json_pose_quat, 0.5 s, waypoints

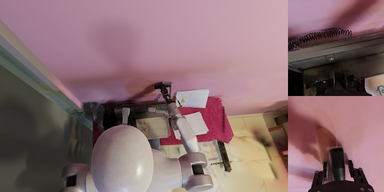R 490 -178 277, 96 28 -7, 6 4 100, 45. L 366 54 75, 71 -10 -70, -14 -99 0, 22. Camera 17 -48 1237, 40 -2 -92, -9 -100 -2
{"right": {"position": [0.490, -0.178, 0.277], "rotation": [0.416, 0.432, 0.591, 0.540], "gripper": 0.045}, "left": {"position": [0.366, 0.054, 0.075], "rotation": [0.029, 0.918, -0.065, 0.389], "gripper": 0.022}}

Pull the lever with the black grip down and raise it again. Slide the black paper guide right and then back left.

{"right": {"position": [0.468, -0.186, 0.280], "rotation": [0.371, 0.447, 0.610, 0.539], "gripper": 0.046}, "left": {"position": [0.366, 0.086, 0.075], "rotation": [0.028, 0.919, -0.065, 0.388], "gripper": 0.012}}
